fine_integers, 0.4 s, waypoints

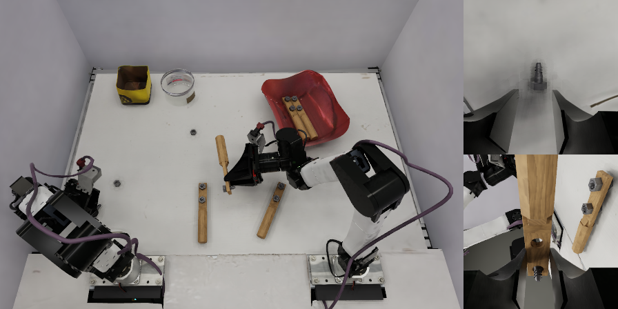R 226 18 134, -1 98 -22, 1 -22 -98, 26. L 174 444 42, 50 -21 -84, -43 -90 -3, 42. Camera -164 18 978, 49 0 -87, -1 -100 0
22614,1836,13411,-17924,-139,18,2627,17417,44356,4233,28477,-6509,8490,4225

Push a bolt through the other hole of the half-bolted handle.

22613,1844,13404,-17931,-130,37,0,17236,44009,2074,28381,-6015,8141,4268
